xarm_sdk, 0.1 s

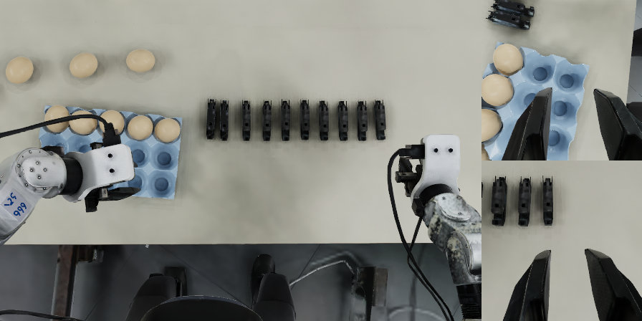R 286 -324 95, 64 -4 -76, 0 -100 5, 27. L 251 117 124, 10 -63 -77, -98 -18 1, 33. Camera 152 -2 864, 17 -6 -98, 0 -100 6
right.set_servo_cartesian([285.7, -323.9, 94.9, 176.4, -40.1, 2.4])
right.set_gripper_position(276)
left.set_servo_cartesian([250.6, 116.8, 124.5, 179.0, -40.0, -79.1])
left.set_gripper_position(344)

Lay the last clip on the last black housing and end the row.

finish()
